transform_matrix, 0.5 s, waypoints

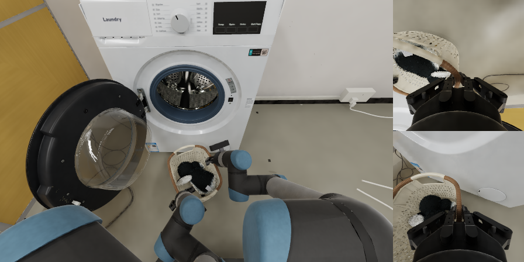R 795 -38 175, 47 35 -81, 42 -90 -14, 14. L 604 120 178, 42 24 -87, -63 77 -9, 12. Camera 358 27 981, 61 1 -79, -2 -100 -3
right matrix: 0.776 0.424 0.467 0.795 0.280 -0.895 0.346 -0.038 0.565 -0.137 -0.813 0.175; gripper: 0.014
left matrix: -0.656 -0.626 0.421 0.604 -0.584 0.775 0.241 0.120 -0.477 -0.088 -0.874 0.178; gripper: 0.012

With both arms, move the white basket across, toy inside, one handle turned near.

right matrix: 0.820 0.201 0.536 0.772 0.091 -0.970 0.224 -0.237 0.566 -0.135 -0.814 0.176; gripper: 0.000
left matrix: -0.774 -0.428 0.466 0.623 -0.415 0.900 0.136 -0.039 -0.478 -0.088 -0.874 0.176; gripper: 0.000
